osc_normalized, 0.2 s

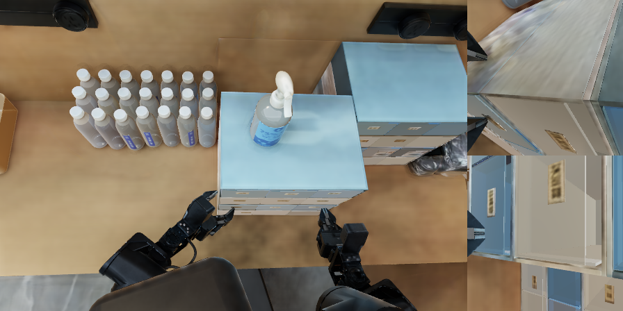R 177 -402 111, 82 -25 -51, -29 -96 0, 0. L 295 -136 111, 38 -77 -51, -90 -44 1, 61. Camera 136 -53 944, 32 -18 -93, -31 -95 7

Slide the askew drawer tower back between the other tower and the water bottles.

[0.103, -0.030, 0.002, 0.000, 0.000, 0.000, 1.00, 0.104, -0.029, 0.001, 0.000, 0.000, 0.000, -0.10]
